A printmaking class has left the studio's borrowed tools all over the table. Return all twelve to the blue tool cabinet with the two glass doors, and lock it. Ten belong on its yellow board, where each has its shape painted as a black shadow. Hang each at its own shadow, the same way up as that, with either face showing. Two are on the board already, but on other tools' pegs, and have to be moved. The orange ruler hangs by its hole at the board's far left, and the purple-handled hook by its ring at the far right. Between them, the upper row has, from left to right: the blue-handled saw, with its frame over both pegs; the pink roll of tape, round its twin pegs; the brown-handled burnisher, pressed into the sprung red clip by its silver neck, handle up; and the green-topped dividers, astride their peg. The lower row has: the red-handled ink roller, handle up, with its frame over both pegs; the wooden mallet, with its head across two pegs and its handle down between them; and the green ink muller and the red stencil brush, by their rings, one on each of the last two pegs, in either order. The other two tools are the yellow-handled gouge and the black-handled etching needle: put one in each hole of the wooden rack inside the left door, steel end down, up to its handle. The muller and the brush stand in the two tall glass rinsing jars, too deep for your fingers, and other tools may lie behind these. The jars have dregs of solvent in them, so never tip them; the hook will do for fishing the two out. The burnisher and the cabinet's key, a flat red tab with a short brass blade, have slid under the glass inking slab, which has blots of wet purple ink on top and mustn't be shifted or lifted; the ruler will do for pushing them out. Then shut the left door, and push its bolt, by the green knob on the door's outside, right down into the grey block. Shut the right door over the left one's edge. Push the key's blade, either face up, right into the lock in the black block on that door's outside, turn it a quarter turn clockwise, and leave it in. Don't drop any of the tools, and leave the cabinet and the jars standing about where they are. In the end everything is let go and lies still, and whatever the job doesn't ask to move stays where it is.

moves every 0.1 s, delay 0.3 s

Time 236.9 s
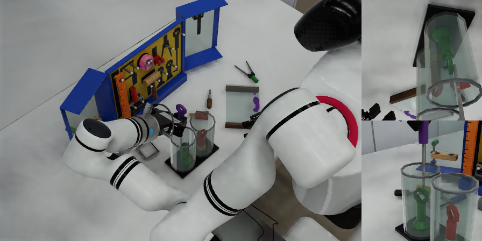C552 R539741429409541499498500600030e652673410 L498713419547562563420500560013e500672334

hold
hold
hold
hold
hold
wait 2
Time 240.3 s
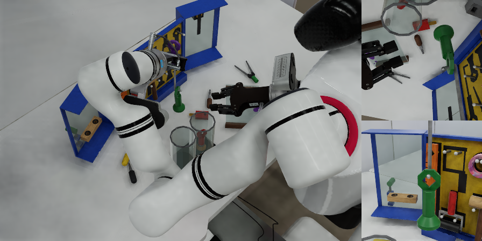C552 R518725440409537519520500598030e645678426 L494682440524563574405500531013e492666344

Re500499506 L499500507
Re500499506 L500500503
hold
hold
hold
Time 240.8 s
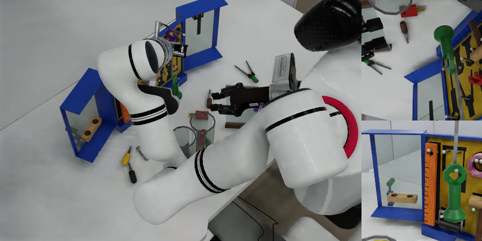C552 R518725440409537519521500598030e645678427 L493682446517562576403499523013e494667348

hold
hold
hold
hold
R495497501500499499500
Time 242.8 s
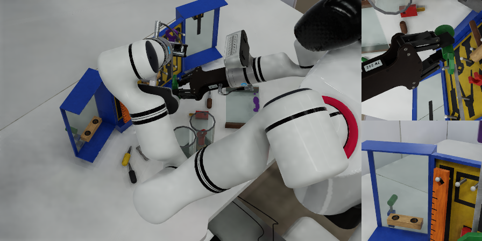C552 R494719446411544513514500599022e617674455 L493682446517562576403499523013e494667348

R499500499499500500486
R499499499500500500486
R500499500500500500486
hold
hold
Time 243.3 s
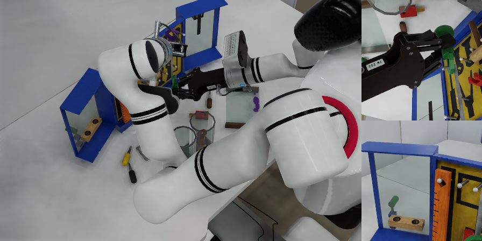C552 R493719446411544513514500599015e616674455 L493682446517562576403499523013e494667348

hold
L495503501
L490506501
L487507501
L486507502
L484504502
L484501502
L479498499501498500490
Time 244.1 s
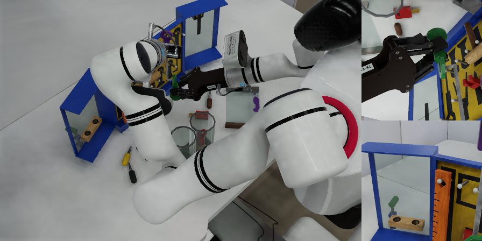C552 R493719446411544513514500599015e616674455 L490684447518562576403499523013e493667348

L475497496502496500490
R503507506499504499490 L474495486504494500490
R506514511498507497490 L475495478504493500490
R511527520497514495490e498508485 L476494468505492499490
R513534527496519494490 L479491462506491499490
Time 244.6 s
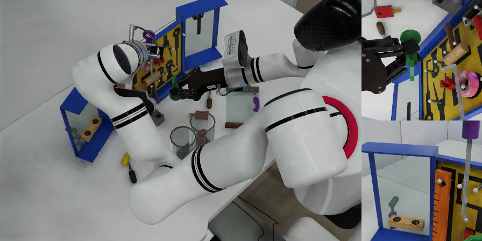C552 R493719447411544514516500599015e616675453 L479683445514559579402499518013e492666345

R509536527497519494490 L484494467504493499490
R503533526498520496490 L490497476502495499490
R494526522499517497490 L495499488
R487520517500513498490e463497487 L499502495
R483510513501509500490e461489504 L500501499
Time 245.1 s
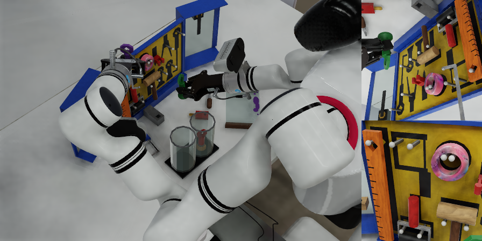C552 R499736462425553539547502588015e611678445 L470678431505552586400500506013e496669334

R482503511503505500490
R488499506
R495498500
R500501498
R501502499
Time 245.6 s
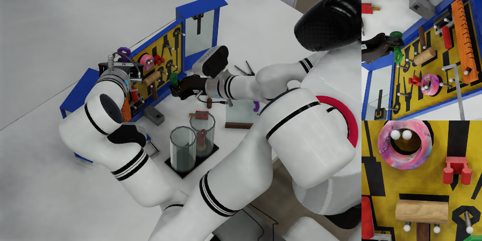C552 R493742470433553551560500580015e597677441 L469679430504552586400500505013e497669333

hold
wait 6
R499500500499498500490
R498500501498497500490
R497500505
R495501506499498500490e493491514
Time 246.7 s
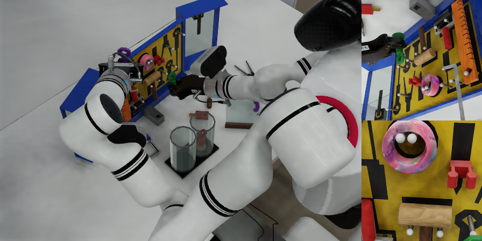C552 R492742469432554550559501581015e595676442 L469679430504552585400500505013e497669333

R493500505e490490514
R493498509
R493499506
R492500506
R492503504
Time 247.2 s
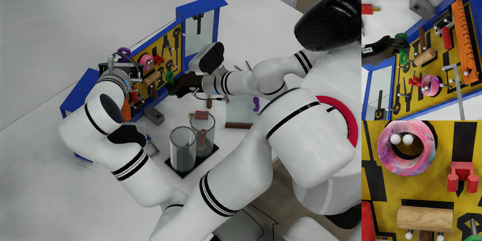C552 R491743471431555547557502582015e594674446 L469679430504552585400500505013e497669333

R493504503e488493502
R496502501e491493503
R498500502
hold
hold
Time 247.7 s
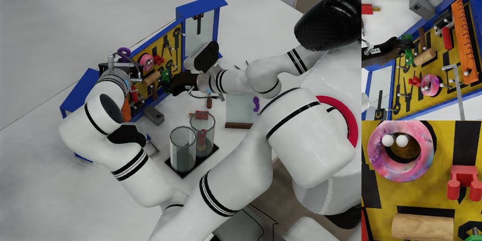C552 R488744474431555547557502582015e590672446 L469679430504552585400500505013e497669333

hold
R500499500500500500514
R500499500500500500509
R500499500500500500506
hold
hold
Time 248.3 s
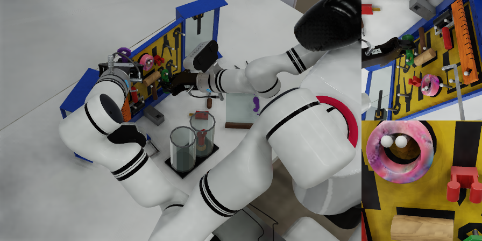C552 R488744474431555547557502582023e589671447 L469679430504552585400500505013e497669333

hold
R507497494 L509502501498506501490
R515495488 L518503502496511502490
R525495483495496499500 L533503505494519503490
R531494481491491499500 L544506506492525504490
R543496482487486499500 L549507508493529504490
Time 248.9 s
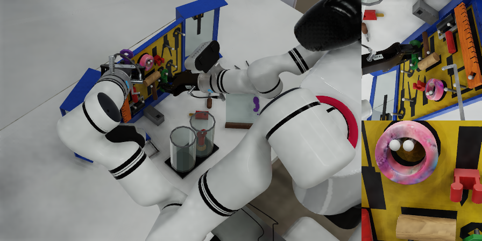C552 R490742471430554547556502583023e595670451 L473680430510555583401499512013e494667334

R550498478485481500500 L551509508495531503490
R554500480489483501500 L548513507497531500490
R555501479493485502500 L544516507499530499490
R554503474498488504500 L534519506500524498490
R554504475502492505500e571511461 L527521505501519497490
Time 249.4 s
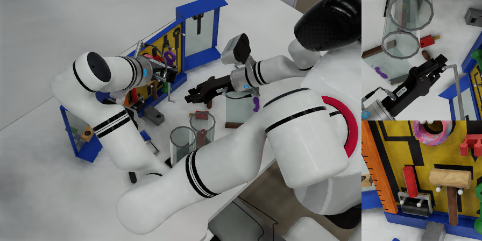C552 R510739455421560512531521593023e619668461 L497687432545565561421498561013e487661344

R554505472506496505500 L516520503501513497490
R551505472508500506500 L510517503501508497490
R532506479504501503500e537509413 L505508503501504499490
R535509478506504503500 L503501502
R540502478513504507500 L502498502
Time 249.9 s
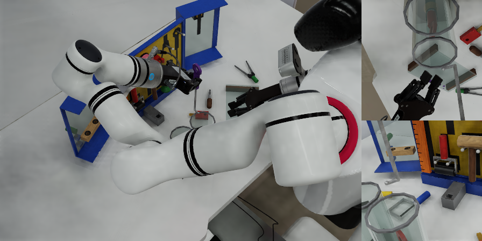C552 R535738442414550504514515598023e648668440 L508698433564562545443500582013e486657355

R540503473507508508500e481483393 L502499501
R529497483506509508500e481484436
R513498494501507504500
R502499499499503501500
hold
